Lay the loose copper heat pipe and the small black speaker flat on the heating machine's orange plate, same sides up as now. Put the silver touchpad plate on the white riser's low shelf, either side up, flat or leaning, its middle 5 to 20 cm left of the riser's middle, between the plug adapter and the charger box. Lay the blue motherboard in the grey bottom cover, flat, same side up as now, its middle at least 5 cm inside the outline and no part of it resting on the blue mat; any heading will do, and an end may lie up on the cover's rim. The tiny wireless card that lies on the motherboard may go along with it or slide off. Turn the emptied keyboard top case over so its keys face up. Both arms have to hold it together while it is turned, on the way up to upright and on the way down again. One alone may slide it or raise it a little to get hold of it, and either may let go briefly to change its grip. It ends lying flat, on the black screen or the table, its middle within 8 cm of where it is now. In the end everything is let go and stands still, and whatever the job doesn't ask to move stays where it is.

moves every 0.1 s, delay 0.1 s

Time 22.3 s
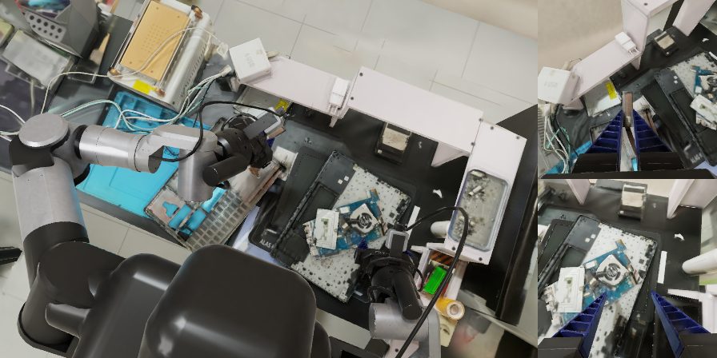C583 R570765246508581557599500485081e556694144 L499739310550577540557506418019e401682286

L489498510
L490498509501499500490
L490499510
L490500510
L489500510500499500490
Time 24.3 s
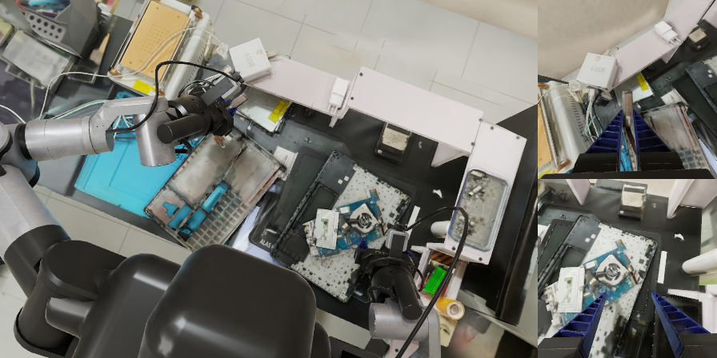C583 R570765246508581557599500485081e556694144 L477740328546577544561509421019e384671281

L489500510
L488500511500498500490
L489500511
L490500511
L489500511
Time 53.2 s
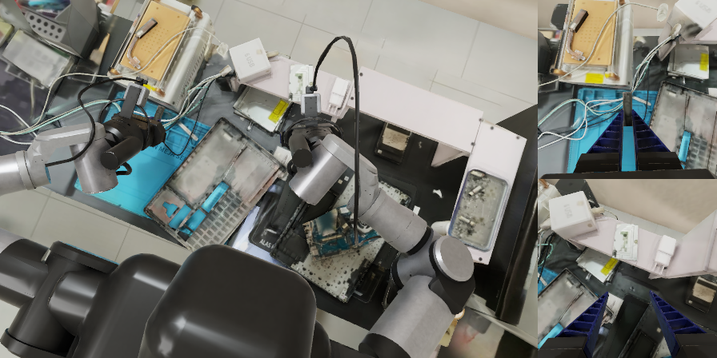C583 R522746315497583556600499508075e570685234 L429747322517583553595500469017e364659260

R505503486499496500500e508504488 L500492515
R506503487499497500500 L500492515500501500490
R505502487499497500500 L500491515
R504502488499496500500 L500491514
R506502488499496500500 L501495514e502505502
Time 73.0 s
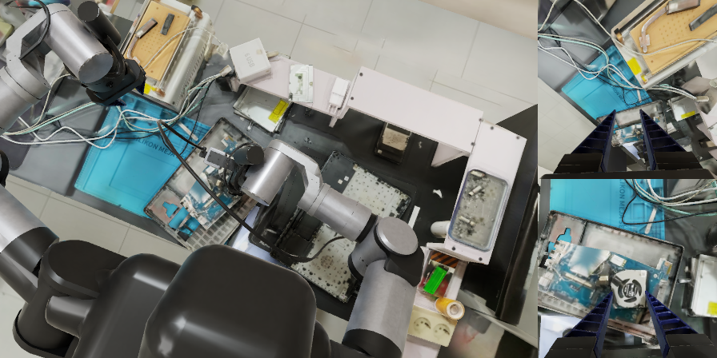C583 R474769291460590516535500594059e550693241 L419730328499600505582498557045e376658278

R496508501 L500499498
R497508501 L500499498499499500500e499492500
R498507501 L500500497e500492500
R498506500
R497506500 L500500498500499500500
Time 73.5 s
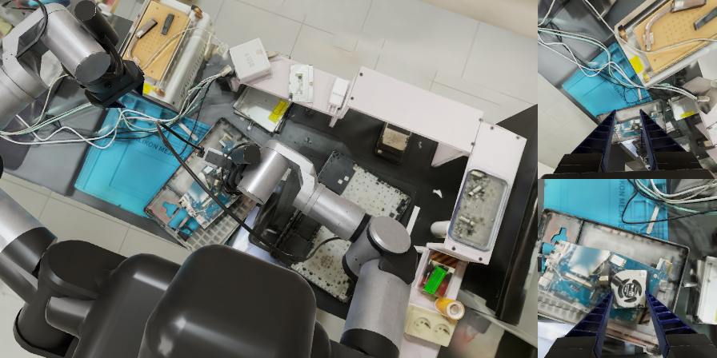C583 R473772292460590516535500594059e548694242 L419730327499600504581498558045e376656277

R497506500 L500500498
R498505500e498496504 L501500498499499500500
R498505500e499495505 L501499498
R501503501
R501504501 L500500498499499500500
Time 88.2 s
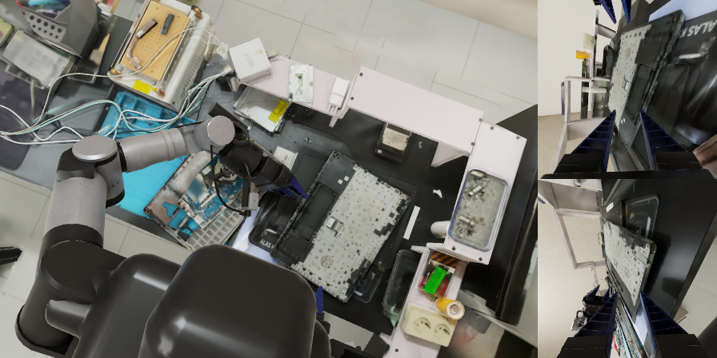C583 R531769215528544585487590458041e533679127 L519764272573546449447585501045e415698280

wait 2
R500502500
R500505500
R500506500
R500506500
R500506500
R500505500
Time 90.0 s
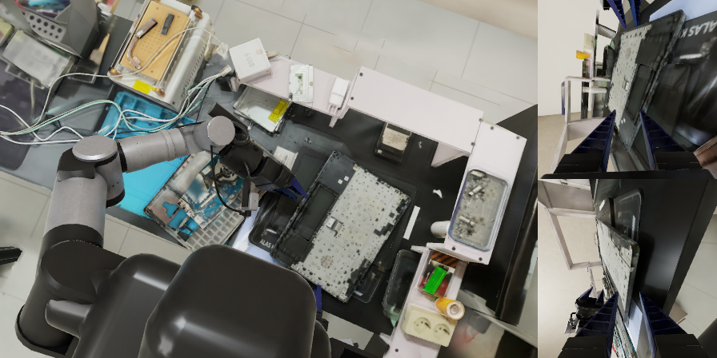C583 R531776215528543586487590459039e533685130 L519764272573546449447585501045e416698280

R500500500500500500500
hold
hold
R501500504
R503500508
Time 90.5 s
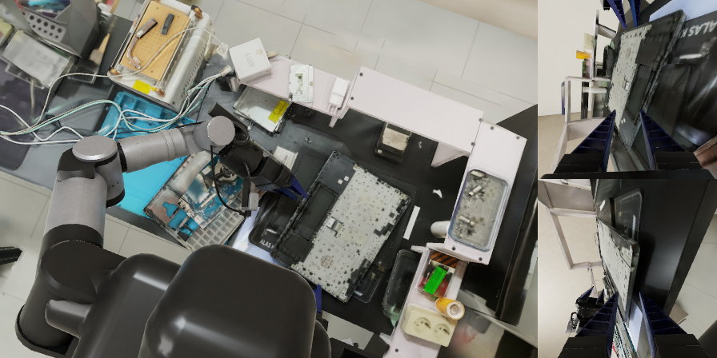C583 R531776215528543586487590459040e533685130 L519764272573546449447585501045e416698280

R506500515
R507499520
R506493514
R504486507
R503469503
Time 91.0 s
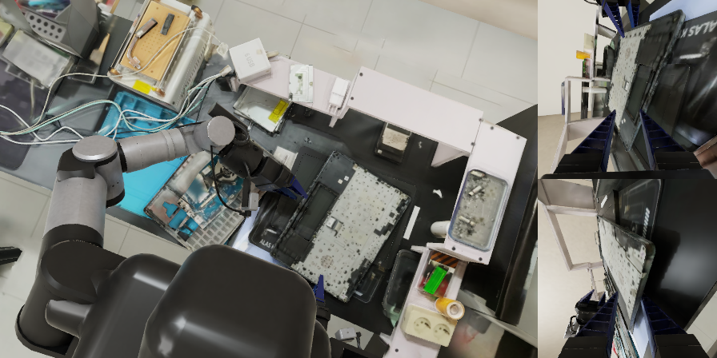C583 R533775222527544586487590459040e533684130 L519764272573546449447585501045e416698280

R504455505
R506451508
R507453510
R505471507
R503489503
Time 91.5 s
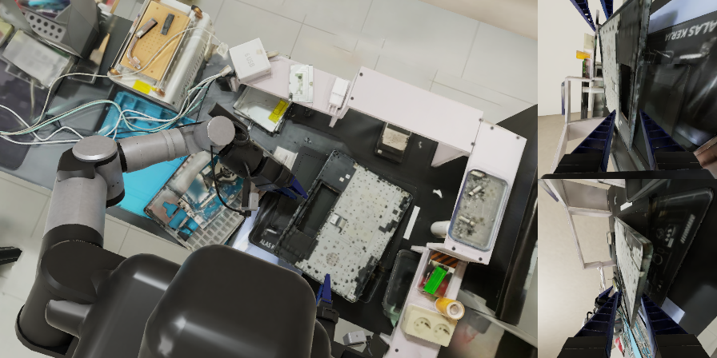C583 R534755224527544586487590458041e533671124 L519764272573546449447585501045e416698280

R502498500
R502498500
R501499500
R501499501
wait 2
L504502497
L509504494
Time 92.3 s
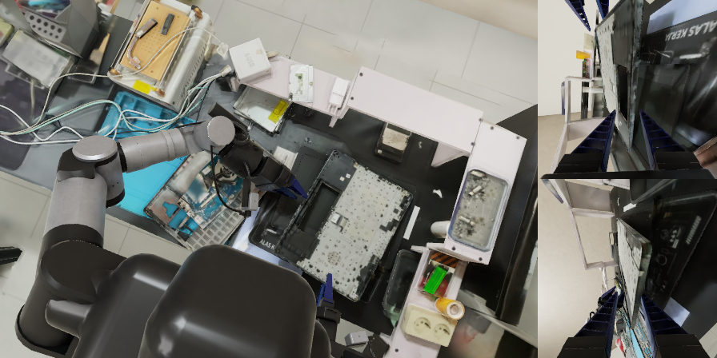C583 R535754224528543586487590459041e533670124 L520764272573546449447585501045e416699279

L511506492
L511506492
L509505493
L509505493499500500505
L510506493499500499505
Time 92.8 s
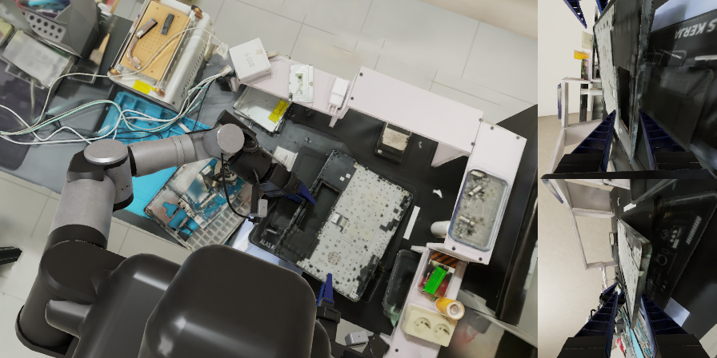C583 R535754225528543586487590459041e533670124 L525766268573545449447585500046e420701278

L510505493
L509505494
L508504495
L507504495
L506504496
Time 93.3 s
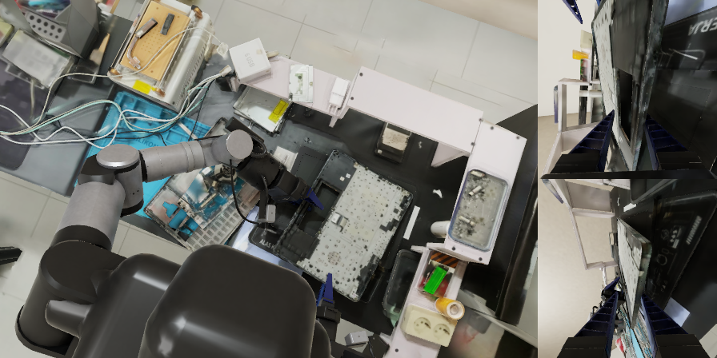C583 R535754225528543586487590459041e533670124 L530768265573544448448586499050e425703276

L505503496
L502500499500500498500
L500497501500499496500
L498493502498497492485
L497489503497496489485
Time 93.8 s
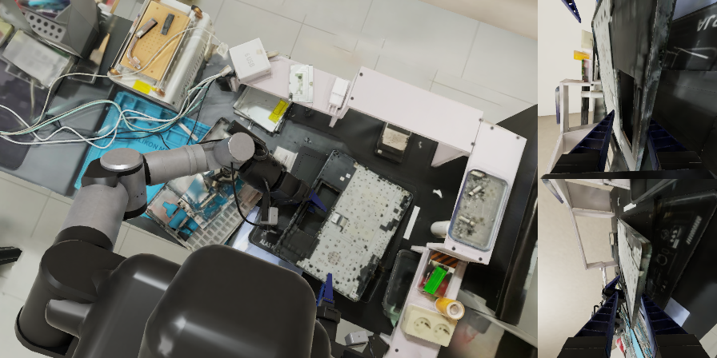C583 R535754225528543586487590459041e533670124 L532767264577539449454589499044e425705273

L497488503496495487477
L499486503497495484485
L499488502497496486472
L499491502497497490478
L500496501498498495489
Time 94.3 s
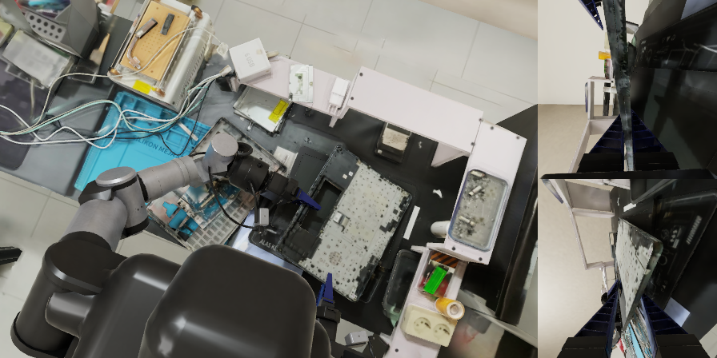C583 R535754225528543586487590459041e533670124 L531761265587518453476597492010e423711266

L498502501499499499493
L500500501500500500493
L500500501501500500493
hold
hold
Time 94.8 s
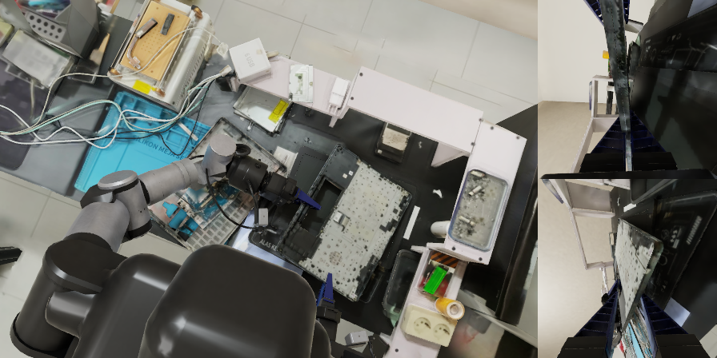C583 R535754225528543586487590459041e533669124 L531761265588515454478597490009e424711265

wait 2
R498500494500500500508
R496500488500500500508
R495502484
R494503483
R494503484
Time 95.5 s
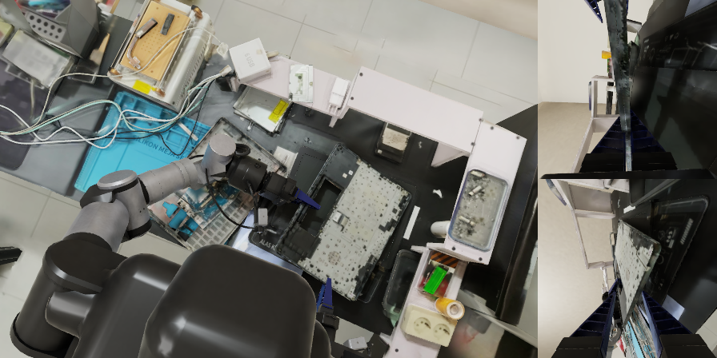C583 R534753221528542586487591460049e534668124 L531762265587516454478597492008e424711265

R494503483 L501498499
R496503489 L501498499
R498497493497495500506 L498498500
R499490496497490500506 L494498501500500499493
R501487497497489499500 L492498502501500498493
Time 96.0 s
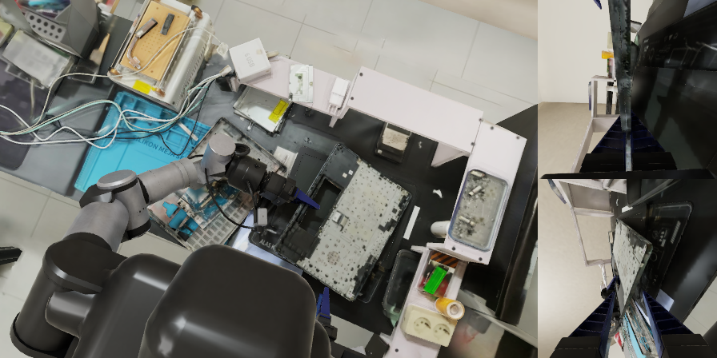C583 R532752216524544587489590458053e537664123 L530762265587516454478597492008e424711265

R501492498497493499500 L495498502
R501494499498495499506 L493498503
R501494499498494500506 L488498504501500498493
R501493499497493500500 L486498504502500497493
R501493499497493500500 L486498504502500497493
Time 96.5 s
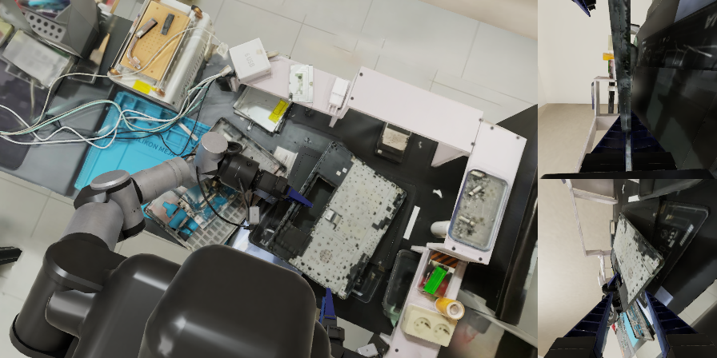C583 R533747216513546588497589454060e547657124 L525761266588514454481598494008e420711265

R501493499498493499500 L486498505
R501496499498496500500 L491498504
R501499502498496500506 L491498503501500498493
R502501504498495500506 L489498503502500497493
R503501505498494499500 L486499505502500497493
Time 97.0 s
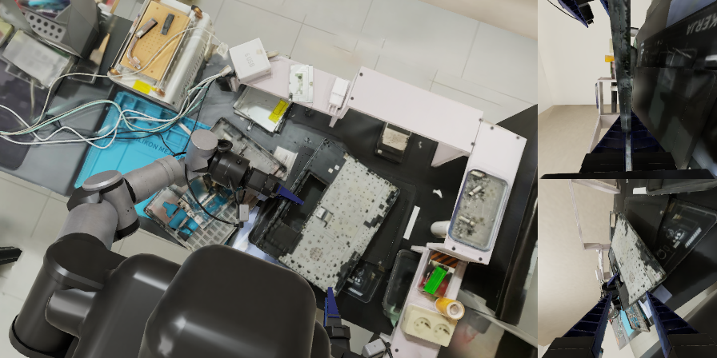C583 R534745217505549587502587451064e554652126 L519760268588513454484599497008e417711264

R503501506498494499500 L486499505
R503501506498494500500 L486499505501500498493
R503501506498494500500 L485499505502500497493
R501501504499496500500 L491499503
R501502505499495500506 L492499504
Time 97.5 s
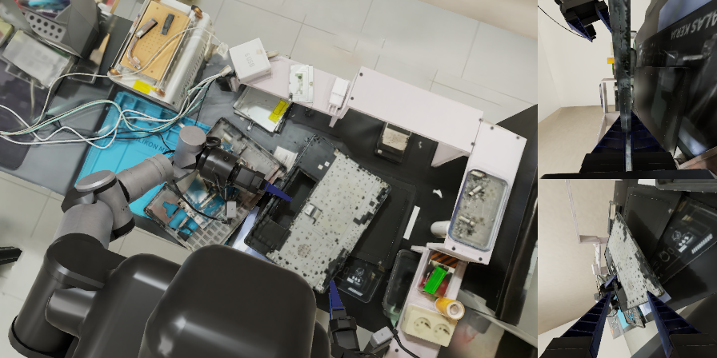C583 R535745220497551586509586449066e561651129 L512760270588510454489599501008e414710264

R502504506498493499506 L489498504501499498493
R504504509497492499500 L485498505502500497493
R503505509497492499500 L485499504502500498493
R502503507499494499500 L490499505
R503504507498493499500 L496499502
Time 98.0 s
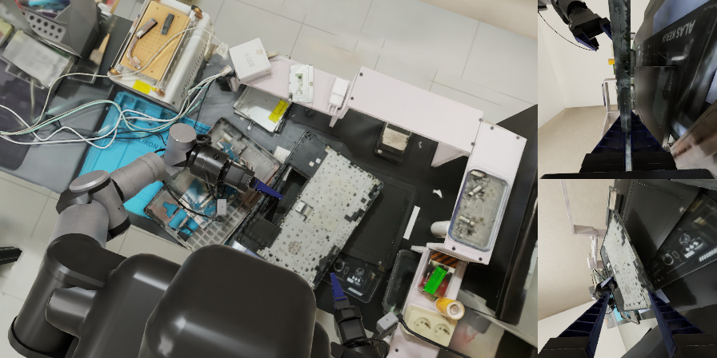C583 R536747224487554583516584448071e569652134 L506760272588510454491600504008e412710264

R504508508496490499500
R505507512497488499500
R503505507498492499500
R503507506497493499500
R503509508496491499500
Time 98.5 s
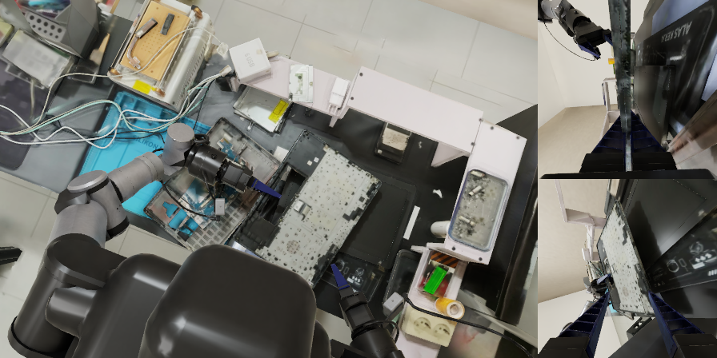C583 R538749228476557578525582448071e578652142 L506760272588509454491600504008e411710264

R505508511497489498500
R504506505498492499500
R504507505497492498500
R504509507496490498500
R506508511497489498500
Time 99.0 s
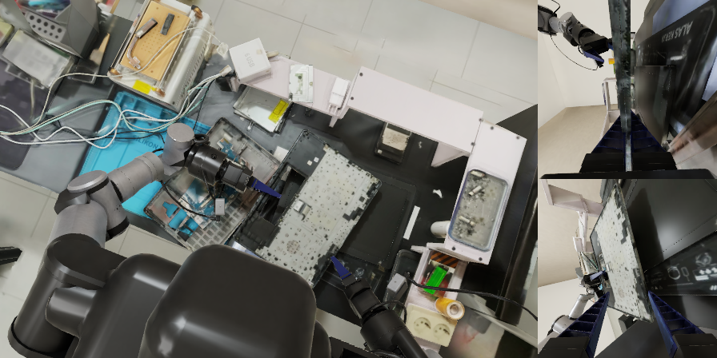C583 R539752233465561571535579449071e587652154 L506760272589509454492600504008e411710264

R506507506498493498500
R505506507498493498500
R505508508496491499500
R508509511496489498500
R507506507498492498500
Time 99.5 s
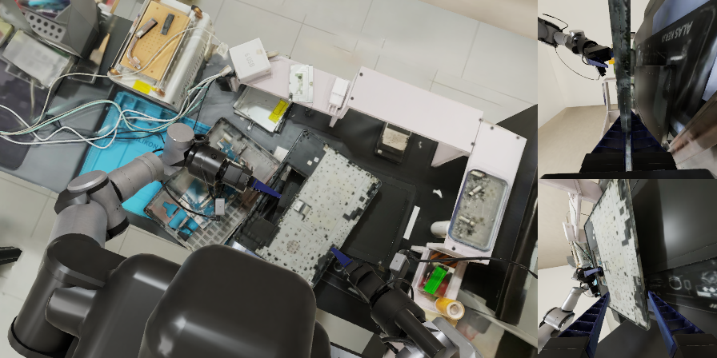C583 R540755238454565561544576452071e594651168 L506760272589509454492600504008e411710264

R507506508498492497500
R506508508497491498500
R508508512498490498500
R506506508498493498500
R507506509498493498500
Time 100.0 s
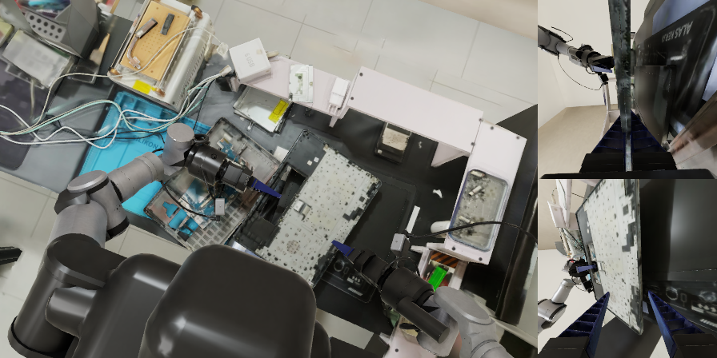C583 R542758242447568550553573457071e597651180 L506760272589509454492600504008e411710264

R506507509497491498500
R509508512497489497500
R507506509498493498500
R507506510499496499500
R506508509498495499500
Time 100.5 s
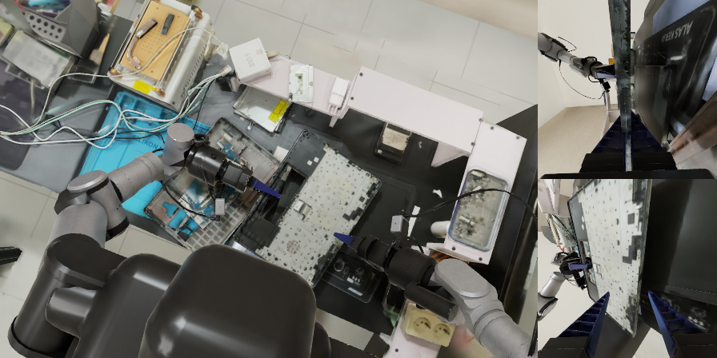C583 R544760247441571539561570463071e598653190 L506760272589509454492600504008e411710264

R508508512499494498500
R508508513499494498500
R507506509499497499500
R500505507499500499488
R493506505499501499488
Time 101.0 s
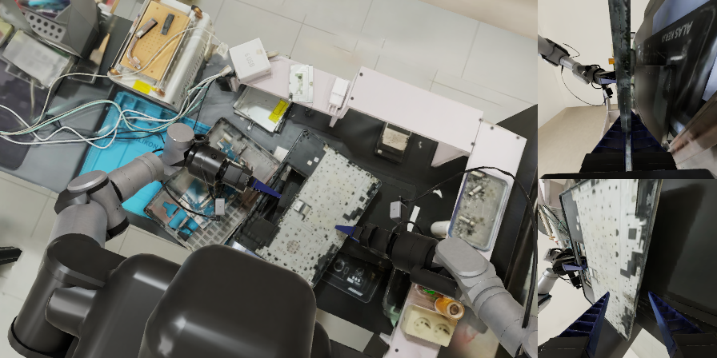C583 R545764252439573532565569467069e598656198 L506760272589509454492600504008e411710264

R488505506500500500493e499509502
R492504504e499509499
R494483508504501507483 L497485505499500497493
R493464512507501514483 L494470510498500495493
R494456515508501516476 L493463514498500494493
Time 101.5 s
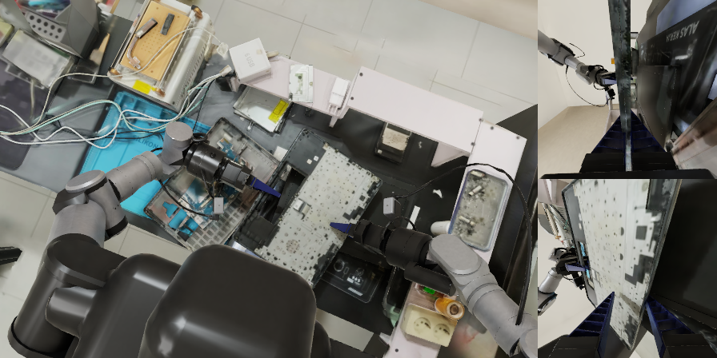C583 R540760255434567534560574469049e597658197 L505755273589506454494600502008e410709265

R492456515508501516484 L493464512497500494493
R493455514509501516483 L493465511497500495493
R494453513509501516489 L493465510498501495493
R496452513508501516485 L493465511498501495493
R496452513508501516489 L493465512498500495493
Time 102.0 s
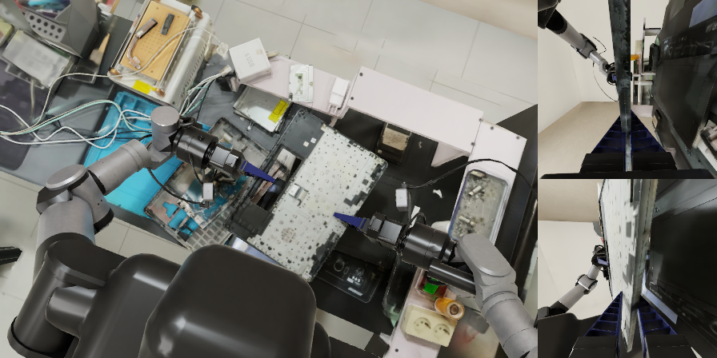C583 R535733262417535543531594483020e598658192 L501734281589493454506600496008e403705267

R496453513509501515480 L493466512498500495493
R496453513509501515484 L493466511498500495493
R499474508504500509489 L496482507
R502495503501500502492 L498497502
R503500501500501500492
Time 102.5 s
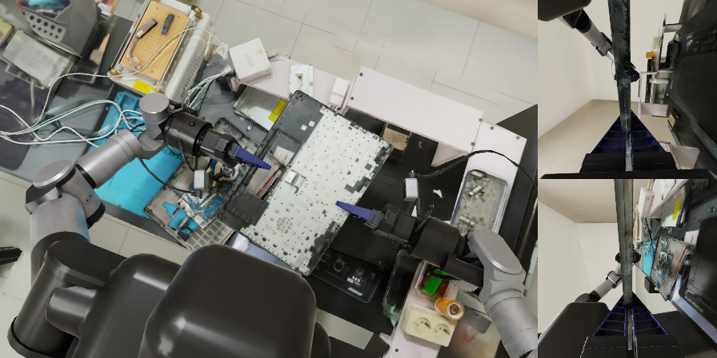C583 R533716267412514545512599494008e598659192 L499721285588485455513599494008e400703268

R502500501500501500492
R502500501
R502500501 L499502501
R502500501
R502500501
R502500501
R502500501
R502500501507500496492 L499502500507499497493
R502500501514499492492 L499502500514498494493
R503500501522497488492 L499501501521496489493
R503500501528496485492 L499502501528495486493
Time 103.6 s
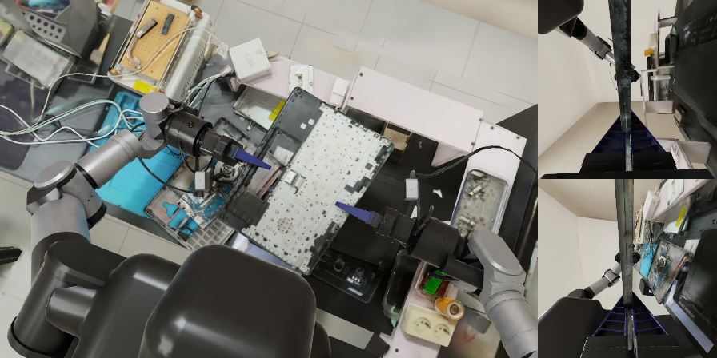C583 R533716267412514545523596515008e598659191 L499721285588486454523596515008e401704268

R502499501533495483492 L499501500533495483493
R502499501537495481492 L499501501536494481493
R502499501539495480492 L499502500538494480493
R502499501539495480492 L499502500539494480493
R502498501539495480492 L499501501539493480493
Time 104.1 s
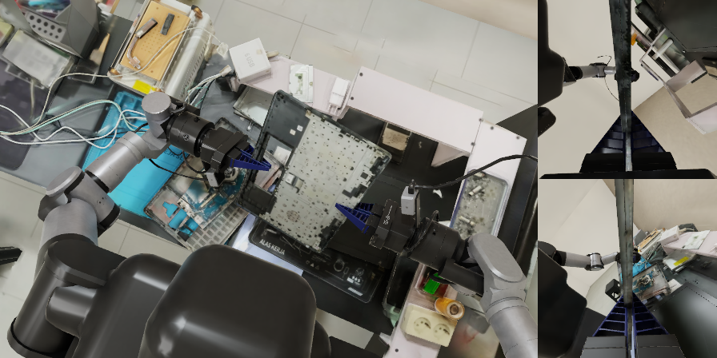C583 R533716266412513545544558569008e598659187 L499721285588486454545557568008e405707266

R502498501540494479492 L499501501539494479493
R501499501539494479492 L498502501539494480493
R501499500540494479492e497508486 L499501501540493480493
R502500500540495479492e497510485 L499502500539493480493
R502501500539495480492 L499503501539494480493
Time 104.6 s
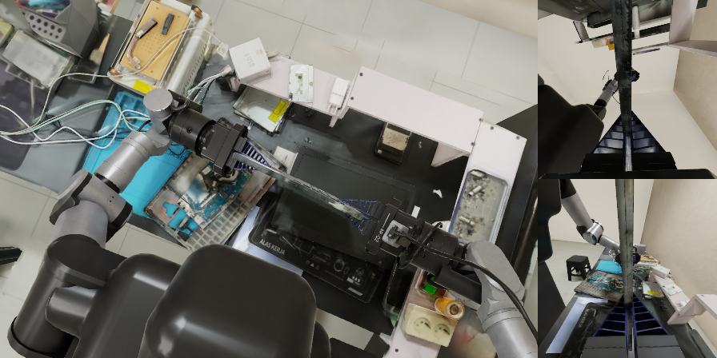C583 R533716267412514545541475588008e597661182 L499721284588485454541475587008e410709266

R501500501538494480493 L499502501539494481493
R502500501538495480493 L499501501538494481493
R502501500536495481493 L499502501536494482493
R502501501534495482493 L500503501533494483493
R503500501531496484493 L500502501531494485493
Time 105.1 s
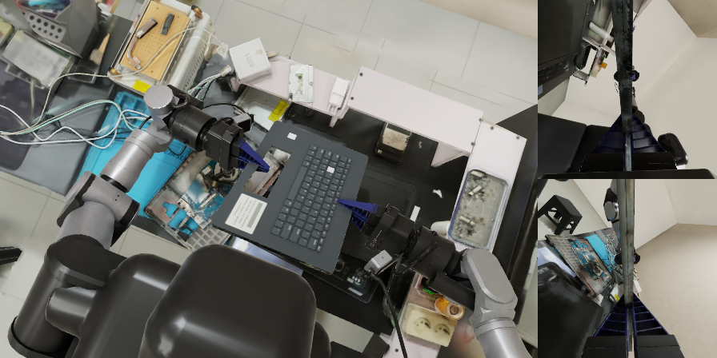C583 R533716267412514544507410542008e595667177 L499721284588485454507410542008e413710265

R503500501528497486493 L500502501528495486493
R502500501522498489493 L500502502522496489493
R503500502517498491493 L500502502517497492493e495497502
R504505501508499494514 L501505501509498497493e494497503
R505511499500501496505e498503497 L502510499
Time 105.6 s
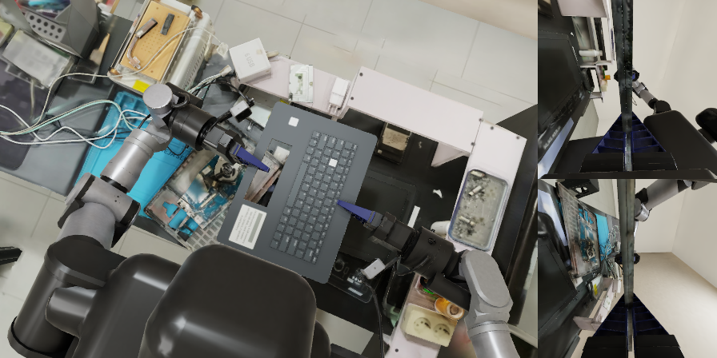C583 R533716266412515545488401508009e593672174 L499721284587486454488401507008e413710265

R505515497498501495500 L503513497501499502493
R504515496498501496500 L505512496
R504515496498500496500 L505511496501500502493
R505516496497500495500 L505512496501500503493
R505515497497501495500 L505512497
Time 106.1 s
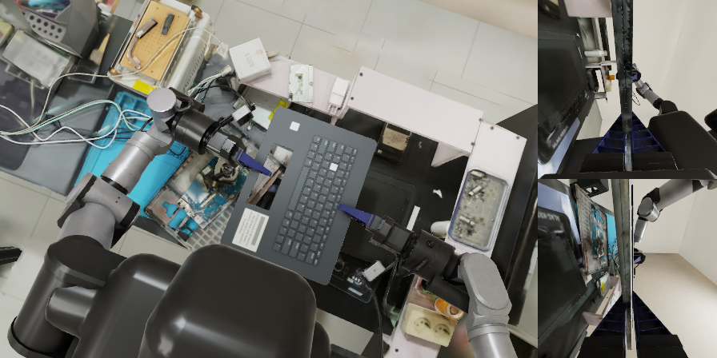C583 R535723264413522544480403510013e592673174 L500727283588489454490401505008e413710265

R504512497498501497500 L504510497500500502493e498498503
R503513497498500497506 L504510497e497498503
R504514496497500496506 L504511496501500503493
R504515497497501495500 L504511496501500503493
R504515496498501495500 L504511496
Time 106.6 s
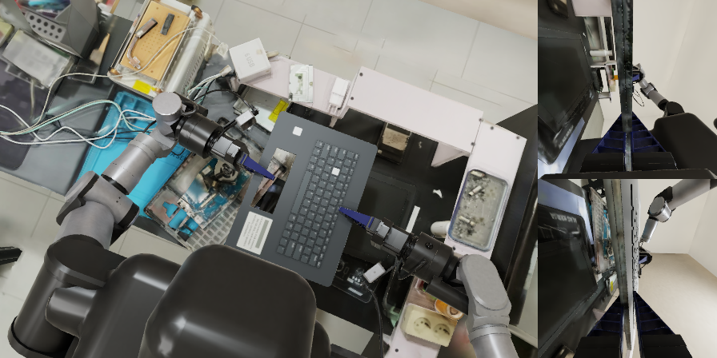C583 R537730263416531544472405514019e593671174 L502732281588493454494400503008e413710265

R503515495497500496500 L505512497501500502493
R504515495497500495500 L505512496
R505515497498500495500 L505511497501499502493
R503509498498500497500 L503507498
R503510498498501497507 L504508497501500502493
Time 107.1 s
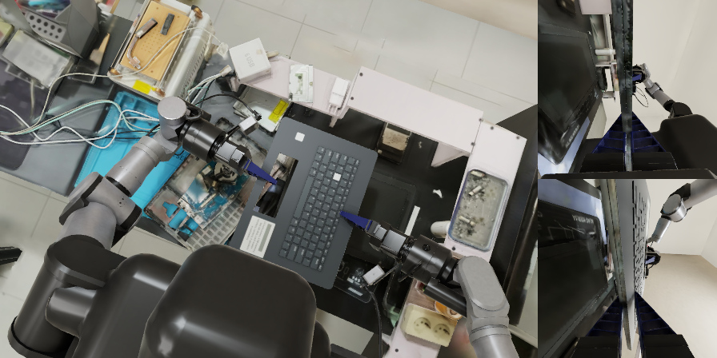C583 R539737261418539542466408518021e593670174 L504737279589496454496400502008e415711264

R503513497498500496507 L505510496
R503515495497500495505 L505511496501500503493
R505515496497501495500 L505511497501500503493
R504514496497500495500 L505510496
R503514496497500495500 L505511495501500502493
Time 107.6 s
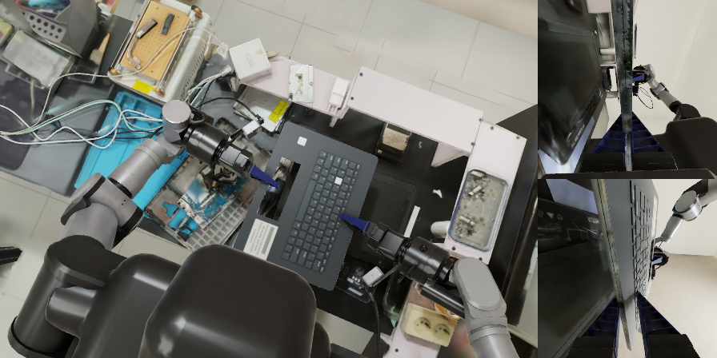C583 R541744259421547540458412522028e593670174 L506742277588499453499400500008e416711264

R503511497498500496500 L505509497
R503511496498500496507 L505509496501500502493
R505513496498500495506 L506510496501500503493
R505513495497500495500 L506510495
R505513496497500495500 L505510495501500502493
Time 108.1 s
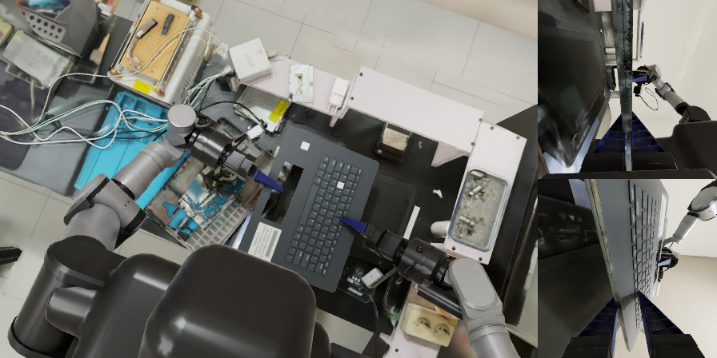C583 R543750257426555538451417525035e594669175 L508746275588503454503400499008e417712263

R505513496497500494500 L505511495501500503493
R505514495497501494500 L506511495
R503508497499500497500 L504507497
R503508497498500497504 L504506497501500502493
R505511496497500495500 L506508496502500503493
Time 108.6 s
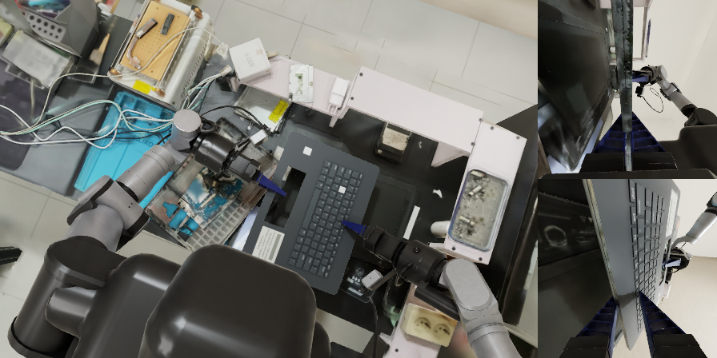C583 R545755255430562536445421528038e594667176 L510750273588506454506400498008e418712262

R506512494497500494500 L506510495
R507512495497500494500 L506510495501500502493
R507512495497500494500 L506510495501500503493
R505510496498500496500 L505508496
R505510495498500496500 L506509495501500502493
